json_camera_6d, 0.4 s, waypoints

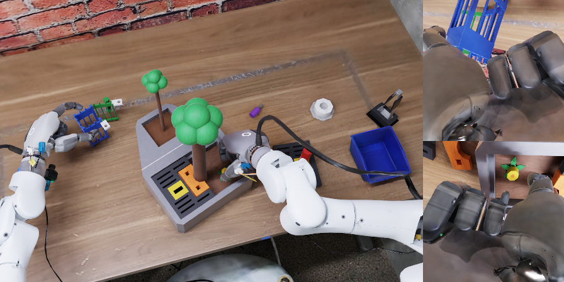R 34 65 1119, -15 56 82, -4 82 -57, 38, tips -60 -141 231, -57 -189 232, -26 -148 133, -5 -150 127, 11 -158 120. L -324 -44 1177, 54 -2 84, -58 -73 36, 73, tips -83 127 218, -83 213 217, -34 149 119, -15 153 120, 4 157 115. Camera 1112, 0 -46 -89
{"right": {"position": [0.034, 0.065, 1.119], "rotation": [0.987, 0.122, 0.100, -0.045, 0.823, -0.567], "gripper": 0.038, "thumb": [-0.060, -0.141, 0.231], "index": [-0.057, -0.189, 0.232], "middle": [-0.026, -0.148, 0.133], "ring": [-0.005, -0.150, 0.127], "little": [0.011, -0.158, 0.120]}, "left": {"position": [-0.324, -0.044, 1.177], "rotation": [-0.602, 0.687, 0.406, -0.584, -0.726, 0.362], "gripper": 0.073, "thumb": [-0.083, 0.127, 0.218], "index": [-0.083, 0.213, 0.217], "middle": [-0.034, 0.149, 0.119], "ring": [-0.015, 0.153, 0.120], "little": [0.004, 0.157, 0.115]}}

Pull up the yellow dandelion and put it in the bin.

{"right": {"position": [0.037, 0.082, 1.150], "rotation": [0.989, 0.118, 0.090, -0.047, 0.825, -0.562], "gripper": 0.027, "thumb": [-0.057, -0.146, 0.230], "index": [-0.055, -0.184, 0.231], "middle": [-0.026, -0.148, 0.133], "ring": [-0.005, -0.150, 0.127], "little": [0.011, -0.158, 0.120]}, "left": {"position": [-0.324, -0.044, 1.177], "rotation": [-0.602, 0.688, 0.405, -0.585, -0.725, 0.362], "gripper": 0.074, "thumb": [-0.083, 0.128, 0.218], "index": [-0.083, 0.212, 0.218], "middle": [-0.034, 0.149, 0.119], "ring": [-0.015, 0.153, 0.120], "little": [0.004, 0.157, 0.115]}}
